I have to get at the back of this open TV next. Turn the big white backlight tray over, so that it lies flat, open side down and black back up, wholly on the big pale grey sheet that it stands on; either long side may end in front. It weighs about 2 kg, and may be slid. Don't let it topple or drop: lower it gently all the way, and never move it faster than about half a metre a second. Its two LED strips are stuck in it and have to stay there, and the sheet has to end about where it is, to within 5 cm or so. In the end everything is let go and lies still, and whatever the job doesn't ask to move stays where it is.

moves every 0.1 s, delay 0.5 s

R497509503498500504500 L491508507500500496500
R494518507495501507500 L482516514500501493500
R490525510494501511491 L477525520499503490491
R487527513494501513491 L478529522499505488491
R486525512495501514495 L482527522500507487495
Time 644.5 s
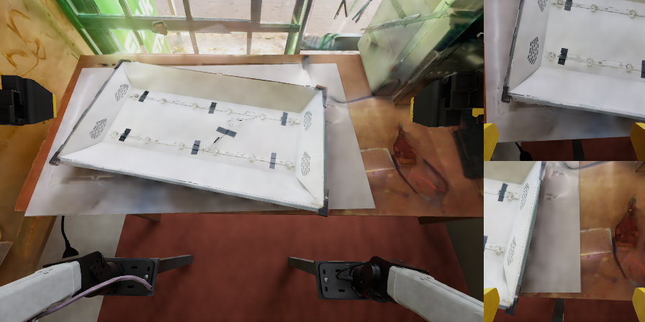C567 R579570298498589546600501502094 L409572303503589546600500495094

R486524512495502515493 L483525522501507487493
R485525512495502515493 L483525523502507486493
R485526513494503516500 L481526524502507486500
R487518509496502513500 L488518518503506489500
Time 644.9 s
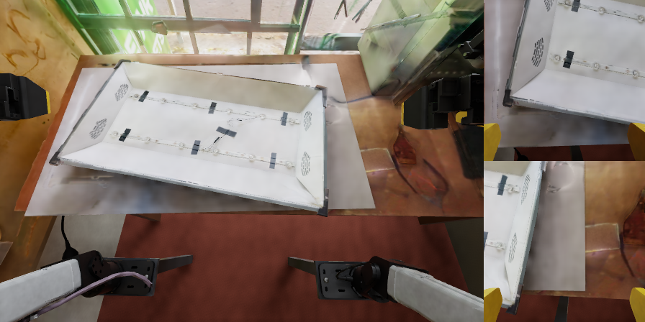C567 R578577299494591540600506502088 L402577307506589545600494498088

R487518509496502513493 L488516520504506490493
R486519510496502513493 L485514522505506490493
R485524511494503515500 L479519526505505488500
R488519508495503513500 L484513522505504491500
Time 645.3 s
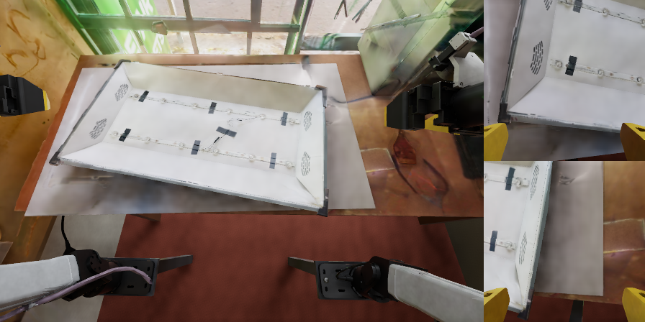C567 R575586302483593533598518500079 L394587314518589542598481497080

R487518508496503513494 L485511523506504491494
R486519510496503514494 L483511525507504491494
R484524510494502515500 L479518528506504489500
R487518507495502513500 L485515521505503491500
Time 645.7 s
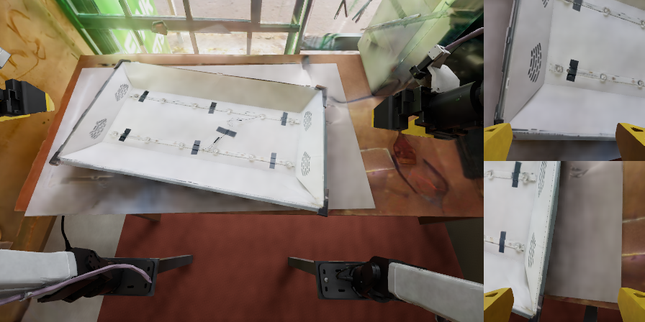C567 R573594305474592528596528498073 L389596319530587539595469496073

R486517507495502513493 L487515521505504490493
R485518509495503514493 L486514523506504490493
R483524510494503515500 L483521526506503488500
R486519506495503513500 L488518519505502490500
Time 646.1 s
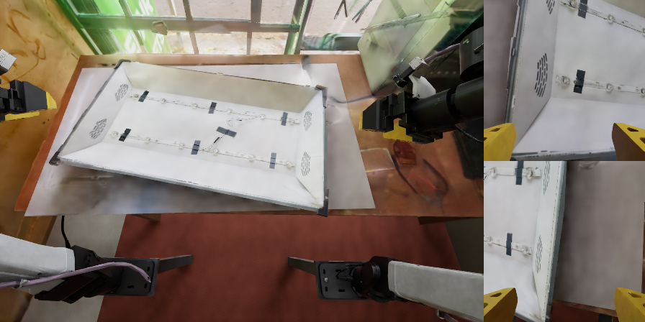C567 R570601307465591523593537494068 L383603326539584538592460494068

R485515505495502512494 L493517518505502490494
R485513506496502512494 L495513518505502491494
R486515506496502512500 L495514519505502491500
R487514504496502511500 L495515515504502491500
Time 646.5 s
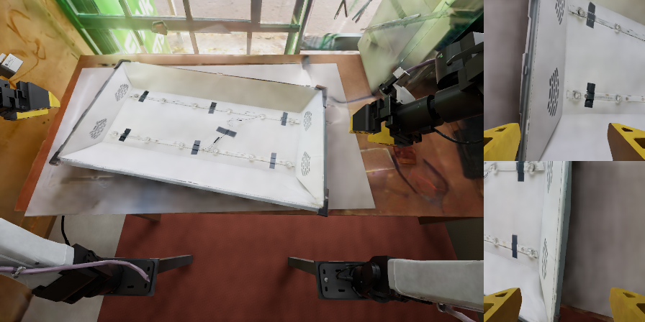C567 R567609310456588518588546491061 L378611333547580538587452492062

R489508504497502510500 L496509512504502493500
R490506504498502509500 L498506510505501494500
R490505504499502508500 L499504510506501495500
R491505503498502507500 L500504509505501495500
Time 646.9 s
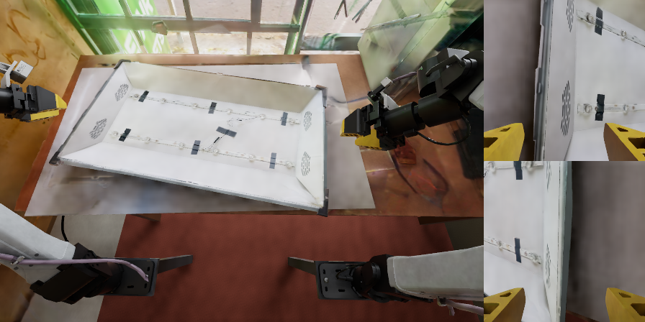C567 R564615311449585514584553486056 L376619338555575537583444492056

R491504503498502507500 L500505509505501496500
R491504503498501507500 L501505509505501496500
R491505503498501507500 L502505509504501496500
R491505503498501507500 L502506509504501496500
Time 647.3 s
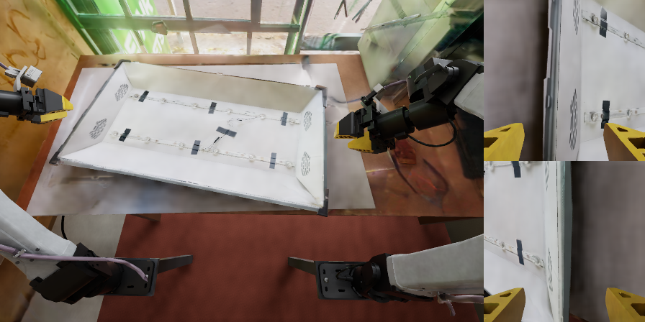C567 R563619312444582512580558484056 L376624341560572535579439492056

R492503502499501506500 L501504508504501496500
R493500502500501505500 L500500508505500497500
R494499502500501504500 L499498508505500498500
R494499503500501504500 L500497507505501498500
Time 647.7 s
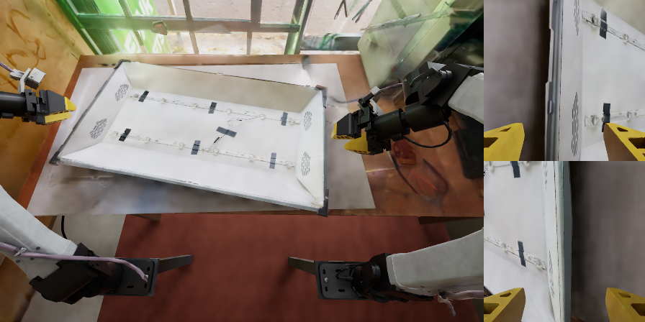C567 R562621312441580511578560482056 L376626341562570535577437492056

R494499503500501504500 L500497506505501498500
R495499502500500503500 L500498506505501499500
R496499501 L500499505504501499500
R497500500 L500500503
